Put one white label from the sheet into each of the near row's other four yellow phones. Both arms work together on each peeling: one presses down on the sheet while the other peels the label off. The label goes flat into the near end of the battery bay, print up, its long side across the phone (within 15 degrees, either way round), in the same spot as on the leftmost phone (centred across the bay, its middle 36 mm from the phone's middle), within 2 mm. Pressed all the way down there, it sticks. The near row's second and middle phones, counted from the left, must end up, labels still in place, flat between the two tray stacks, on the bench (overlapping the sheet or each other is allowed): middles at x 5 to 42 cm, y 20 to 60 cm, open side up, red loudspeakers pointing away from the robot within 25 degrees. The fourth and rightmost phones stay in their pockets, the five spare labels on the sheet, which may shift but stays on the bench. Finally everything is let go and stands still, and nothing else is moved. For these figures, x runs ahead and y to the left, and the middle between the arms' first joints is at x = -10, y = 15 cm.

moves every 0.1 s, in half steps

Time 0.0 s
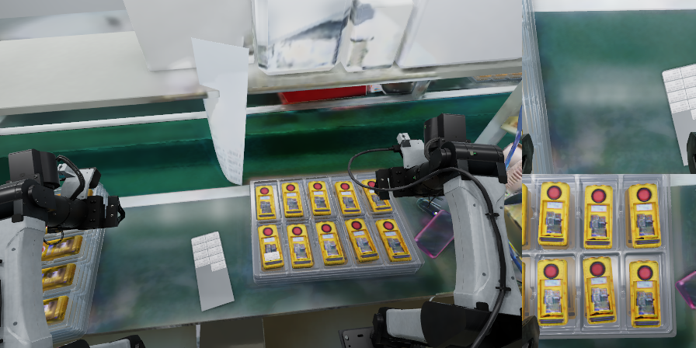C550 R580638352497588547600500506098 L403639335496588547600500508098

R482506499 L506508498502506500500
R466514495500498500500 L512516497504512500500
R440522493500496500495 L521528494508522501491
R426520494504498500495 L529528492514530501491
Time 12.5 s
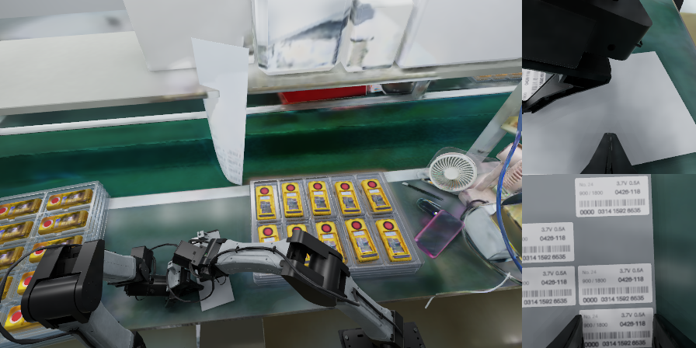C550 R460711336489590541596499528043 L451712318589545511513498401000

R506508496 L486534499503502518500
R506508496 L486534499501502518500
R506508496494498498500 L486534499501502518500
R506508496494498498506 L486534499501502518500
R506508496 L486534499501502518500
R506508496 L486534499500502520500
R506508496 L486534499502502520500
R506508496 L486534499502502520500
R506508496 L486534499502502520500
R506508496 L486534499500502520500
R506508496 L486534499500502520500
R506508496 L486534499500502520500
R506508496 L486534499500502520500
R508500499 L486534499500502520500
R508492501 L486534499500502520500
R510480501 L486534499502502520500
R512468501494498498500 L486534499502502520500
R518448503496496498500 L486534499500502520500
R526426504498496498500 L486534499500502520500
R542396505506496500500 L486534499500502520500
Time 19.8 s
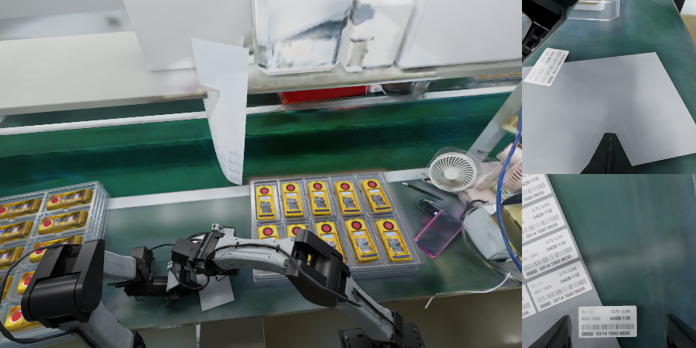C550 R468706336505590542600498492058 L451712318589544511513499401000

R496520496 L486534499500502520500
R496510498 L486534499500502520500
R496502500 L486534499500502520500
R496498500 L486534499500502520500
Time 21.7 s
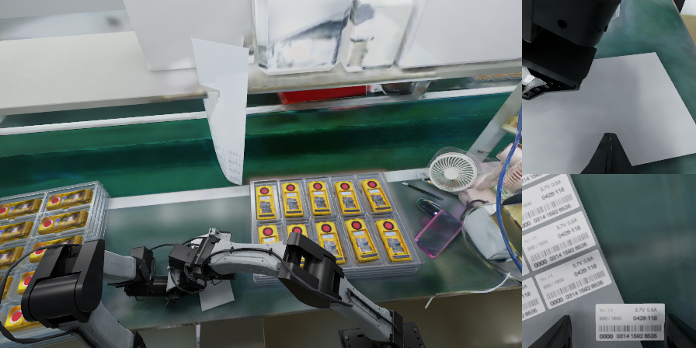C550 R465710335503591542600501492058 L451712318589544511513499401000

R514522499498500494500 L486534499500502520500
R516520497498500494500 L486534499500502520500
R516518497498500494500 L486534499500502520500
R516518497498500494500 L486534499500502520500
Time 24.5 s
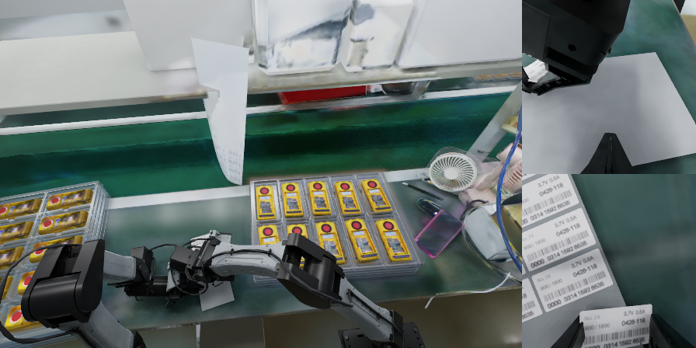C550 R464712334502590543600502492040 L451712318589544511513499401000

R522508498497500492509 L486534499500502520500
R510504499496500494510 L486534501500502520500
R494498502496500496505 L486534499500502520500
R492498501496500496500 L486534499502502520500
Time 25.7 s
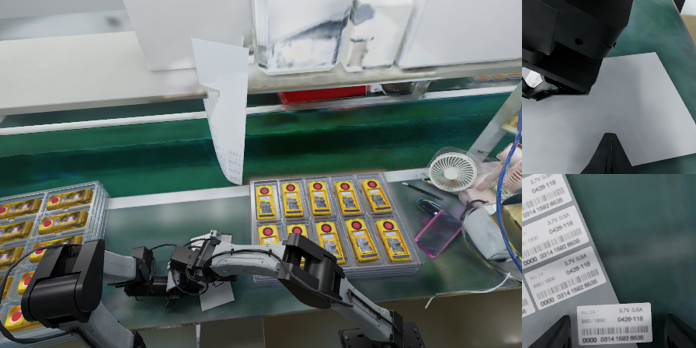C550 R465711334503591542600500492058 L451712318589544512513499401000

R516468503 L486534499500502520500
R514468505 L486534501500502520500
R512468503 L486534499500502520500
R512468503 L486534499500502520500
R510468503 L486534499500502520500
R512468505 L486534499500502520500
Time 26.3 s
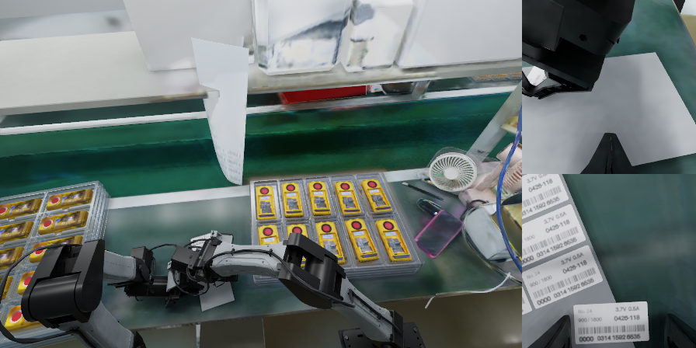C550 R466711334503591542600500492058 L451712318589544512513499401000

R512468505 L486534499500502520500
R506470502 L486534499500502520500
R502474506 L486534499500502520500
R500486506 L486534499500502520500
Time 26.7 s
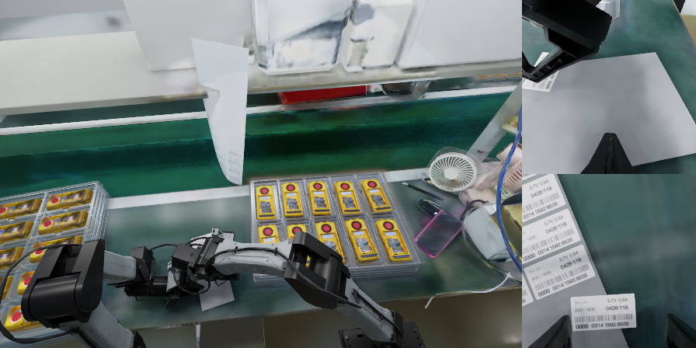C550 R467708333503591541600500493058 L451712318589544512513499401000

R500498504 L486534499500502520500
L486534499500502520500
R496502502 L486534499500502520500
L486534499500502520500
L486534499500502520500
R490508501500494500500 L486534499500502520500
R484514503500490500500 L486534499500502520500
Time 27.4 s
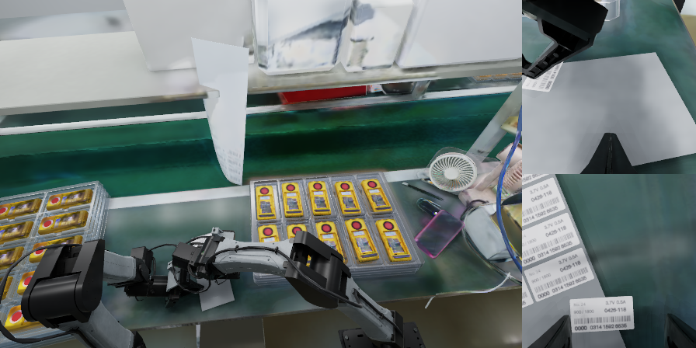C550 R468707334503591541600499494058 L451712318589544512513499401000

R478516504500488500500 L486534499500502520500
R480520504500492502500 L486534499500502520500
R482524505 L486534499500502520500
R486530503 L486534499500502520500
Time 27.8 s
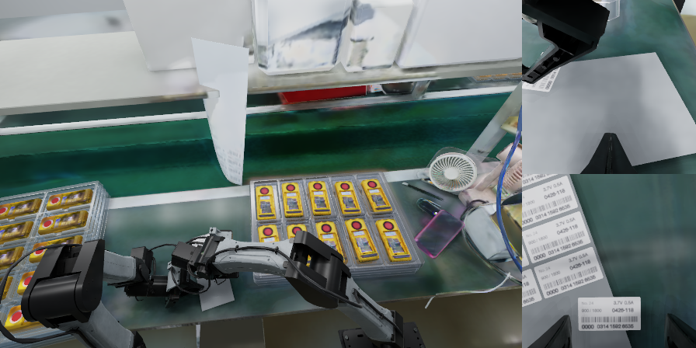C550 R466707334501591541600500498058 L451712318589544512513499401000

R488534503 L486534499500502520500
R492538503 L486534499500502520500
R494544502 L486534499500502520500
R498546500 L486534499502502520500
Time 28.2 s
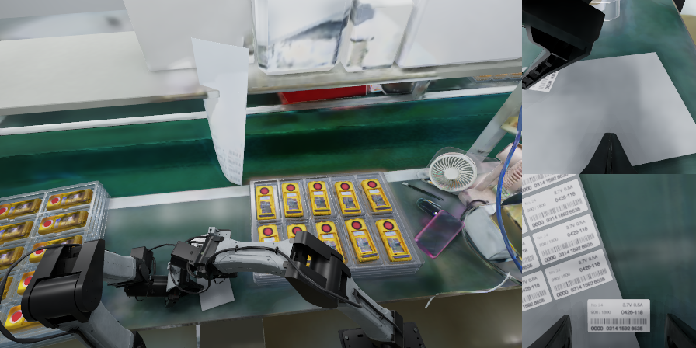C550 R465707334499591542600502498058 L451712318589544512513499401000

R500544500 L486534499500502520500
R502542500498500494500 L486534499500502520500
R502540498498500494500 L486534499500502520500
R502540500 L486534499500502520500
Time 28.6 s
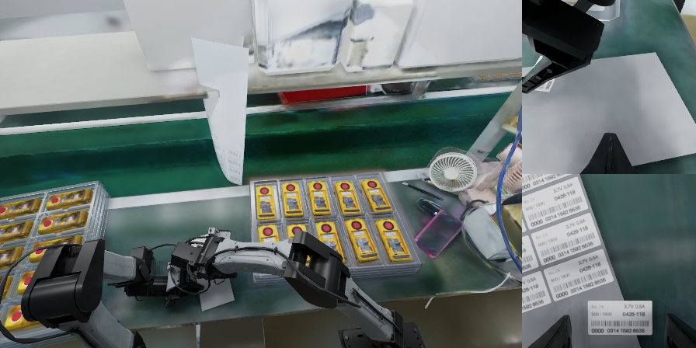C550 R465708334499591542600502498058 L451712318589544512513499401000

R502538500 L486534499500502520500
R502532500 L486534499500502520500
R502520500 L486534499500502520500
R500508500 L486534499500502520500
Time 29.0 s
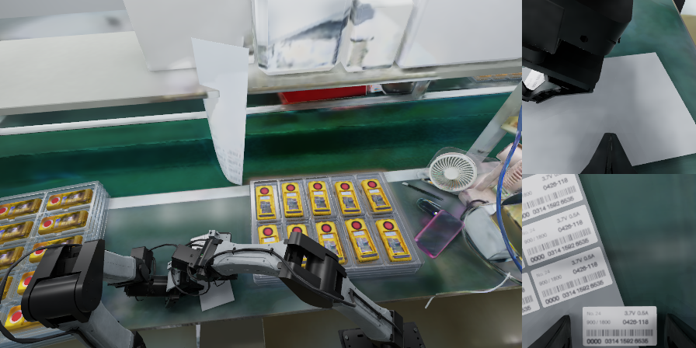C550 R465712334500591541600500498058 L451712318589544512513499401000

R500508500 L486534499500502520500
R500508500 L486534499500502520500
R500508500 L486534499500502520500
R500508500 L486534499500502520500
R500508500 L486534499500502520500
R500508500 L486534499500502520500
R502506500500500500494 L486534499500502520500
R504508500500500500494 L486534499500502520500
R508508499500500500490 L486534499500502520500
R512506499498500498493 L486534499500502520500
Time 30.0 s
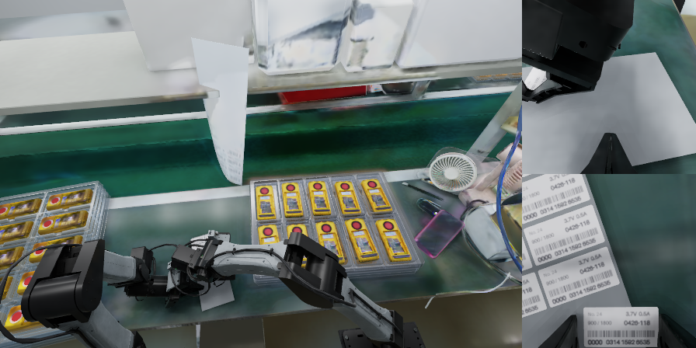C550 R464712334498591542600503499048 L451712318589544512513499401000

R514506499498500496489 L486534499500502520500
R518506499498500494492 L486534499500502520500
R520506500497500492495 L486534499500502520500
R520506498497502492500 L486534499500504520500
R520506498497502492500 L486534499500502520500
R520506498497502492506 L486534501500502520500
R520506498497500492500 L486534499500502520500
R520506498497502492500 L486534499500502520500
R520506498497502492500 L486534499500504520500
R520506498497502492500 L486534499500502520500
R520506498497502492500 L486534499500502520500
R520506498497502492500 L486534499500502520500
R520506498497500492500 L486534499500502520500
R520506498497500492500 L486534499500502520500
R520506498497502492500 L486534499500502520500
R518500499497502492500 L486534499500502520500
R516492501497502492500 L486534499500502520500
R514478503497502492500 L486534499500502520500
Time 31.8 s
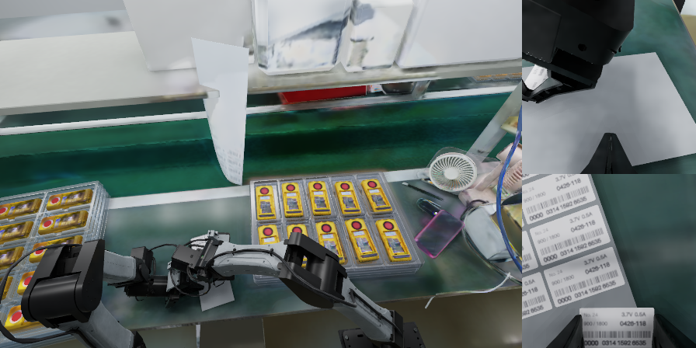C550 R463712334497591542600504499043 L451712318589544512513499401000

R512466505499500492500 L486534499500502520500
R517446507500500494500 L486534499500502520500
R525426510 L486534499500502520500
R535394509510502499500 L486534499500502520500
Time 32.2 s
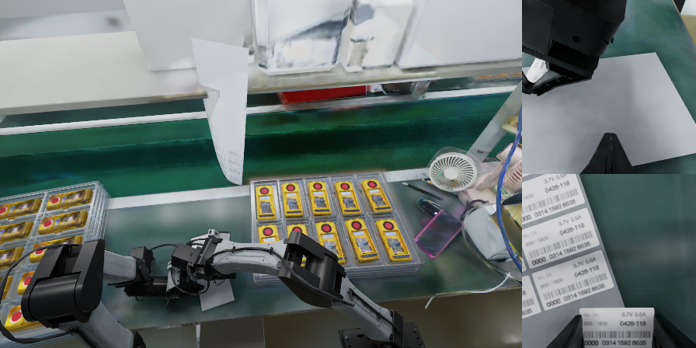C550 R465711335501591541600499499043 L451712318589544512513499401000

R543362510520502502500 L486534499500502520500
R571334514522502504500 L486534499500502520500
R559356513518502505500 L486534499500502520500
R575362510514500505500 L486534499500502520500
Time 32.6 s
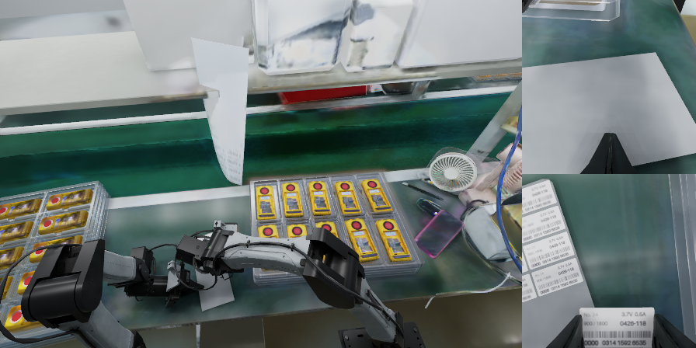C550 R472698335501589545600499499043 L451712318589544512514499401000

R583392511510500501500 L486534499500502520500
R600410506506500498500 L486534499500502520500
R598410508508500501500 L486534499500502520500
R568422505508500503500 L486534499500502520500
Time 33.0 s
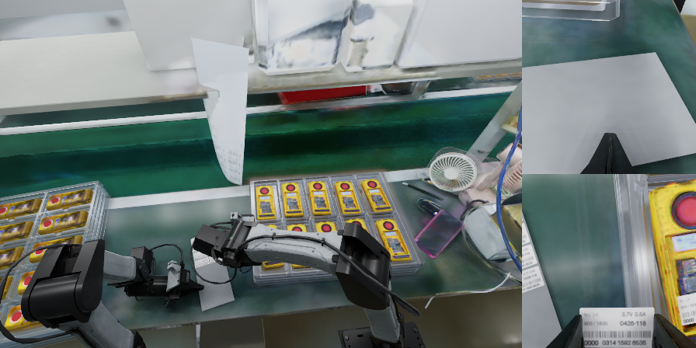C550 R485688337502589546600498498043 L451712318589544512514499401000

R568436503508498505500 L486534501500502520500
R578450504508498505500 L486534499500504520500
R596458504508498503500 L486534499500504520500
R565450509509500507500 L486534499500502520500
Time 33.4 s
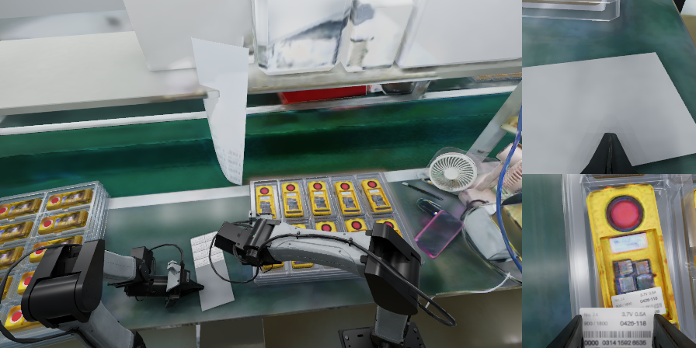C550 R499687336505589546600495498043 L451712318589544512514499401000

R555448508511498511500 L486534499500502520500
R560454507511496511500 L486534499500502520500
R584462505509496509500 L486534499500502520500
R561456509509498509500 L486534499500502520500
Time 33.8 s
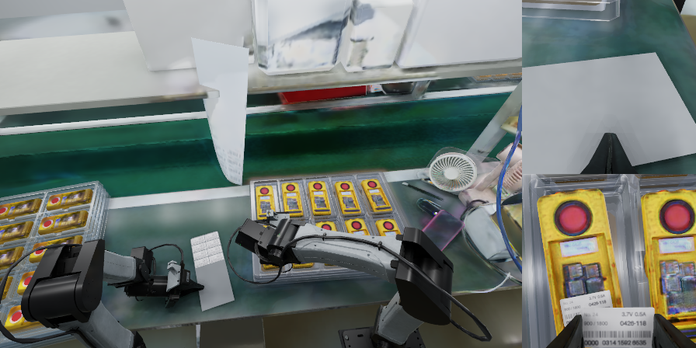C550 R510686337505588547600495499043 L451712318589544512514499401000

R555456508509498511500 L486534499500502520500
R558462505507496511500 L486534499500502520500
R580470500507496509500 L486534499500502520500
R560466503507496509500 L486534499500502520500
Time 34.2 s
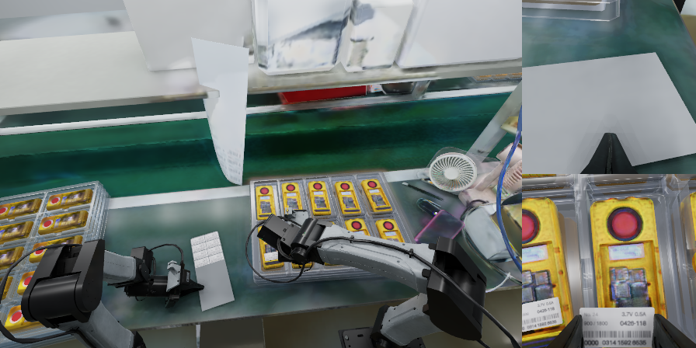C550 R520686338505588548600495498043 L451712318589544512514499401000

R556464503507494509500 L486534499500502520500
R558470503505494508500 L486534499500502520500
R576474500505494508500 L486534499500502520500
R556470501505494508500 L486534499500502520500
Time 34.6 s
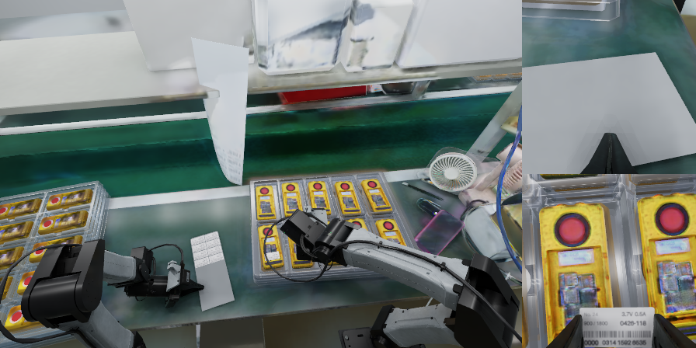C550 R534685339505587549600496497043 L451712318589544512514499401000

R550470498507492509500 L486534499500502520500
R556476501507490509500 L486534499500502520500
R575480496505492506500 L486534499500502520500
R554476500507492509500 L486534499500504520500
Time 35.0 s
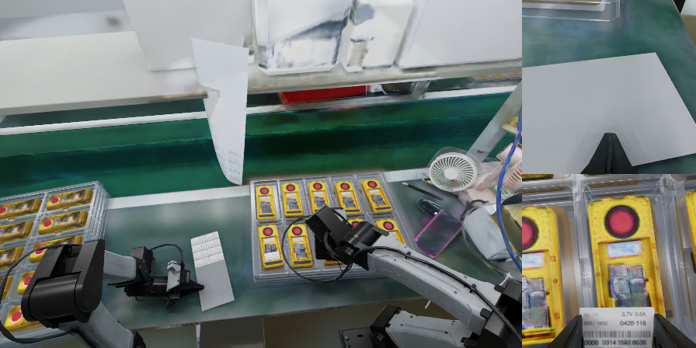C550 R546685339505587549600497497043 L451712318589544512514499401000

R546474500507490507500 L486534499500502520500
R554480498505488506500 L486534499500502520500
R572480500507490507500 L486534499500502520500
R550476500509490507500 L486534499500502520500
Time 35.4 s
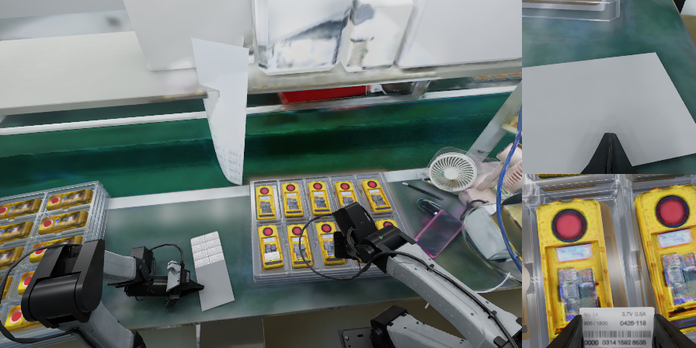C550 R558685339505587549600497495043 L451712318589544512514499401000

R542476499509484507500 L486534499500502520500
R546480502507482507500 L486534499500504520500
R566482501510486505500 L486534499500502520500
R542478501512484505500 L486534499500502520500
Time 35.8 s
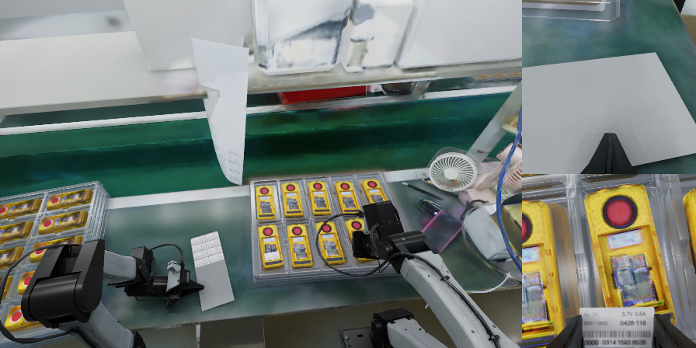C550 R570685339505588548600498494043 L451712318589544512514499401000

R534476503514480505500 L486534499500502520500
R542476507514480505500 L486534499500502520500
R563476509514484505500 L486534499500502520500
R539474509514482503500 L486534499500502520500
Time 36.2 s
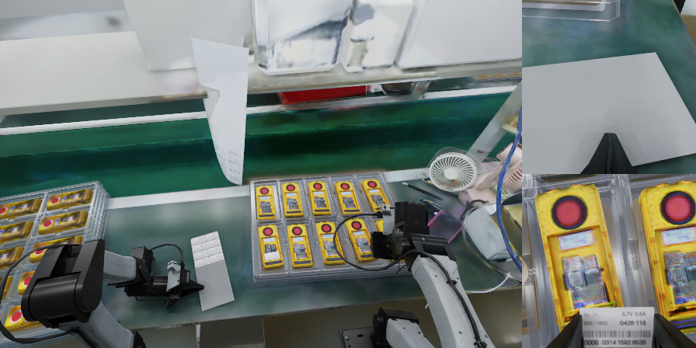C550 R582686338504588548600500493043 L451712318589544512514499401000

R533476511514478501500 L486534499500502520500
R539474515516476501500 L486534499500502520500
R561470517518482501500 L486534499500502520500
R545466520518484499500 L486534499500502520500
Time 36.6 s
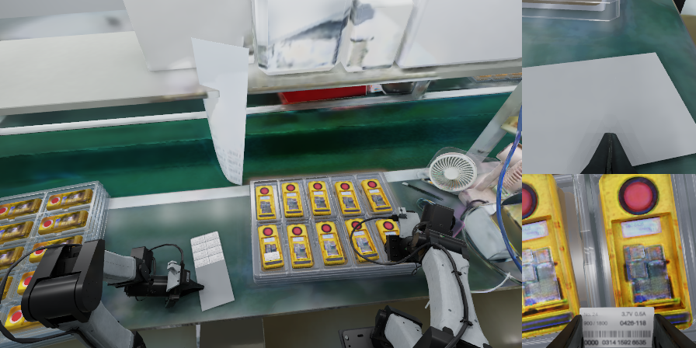C550 R592689337501589545600502494043 L451712318589544512514499401000

R530466526518480497500 L486534499500502520500
R522468530516480495500 L486534499500502520500
R528474528512486497500 L486534499500502520500
R522470524512490495500 L486534499500502520500
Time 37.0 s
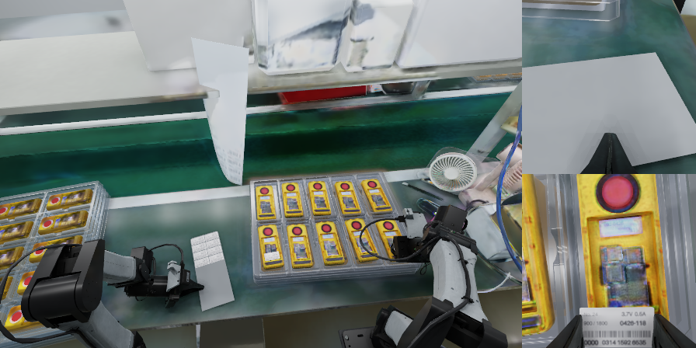C550 R596692337497590543600503499043 L451712318589544512514499401000

R512472525510490495500 L486534499500502520500
R506472525510490495500 L486534499500502520500
R504476522508494497500 L486534499500502520500
R504474522508496495500 L486534499500502520500
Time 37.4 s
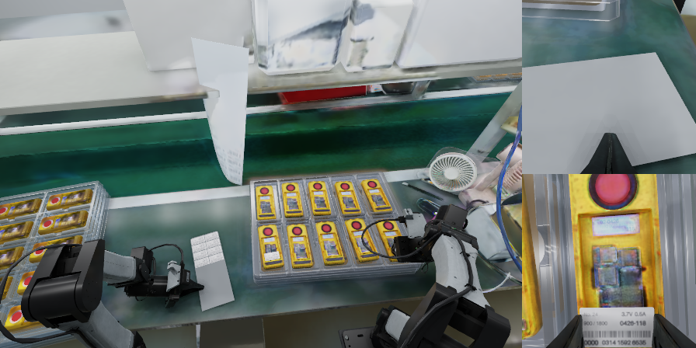C550 R597694338496591540600504502043 L451712318589544512514499401000

R504472520508496495500 L486534499500502520500
R506474521506498495500 L486534499500502520500
R504474520506496495500 L486534499500502520500
R504474520509496493500 L486534499500504520500
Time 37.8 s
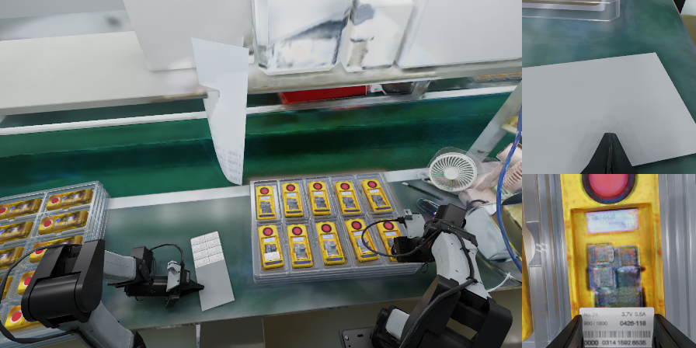C550 R598696338496593537600504501043 L451712318589544512514499401000

R502474520509496493500 L486534499500502520500
R502470520511496493500 L486534499500502520500
R500470520510498495500 L486534499500502520500
R501468518510498495500 L486534499500502520500
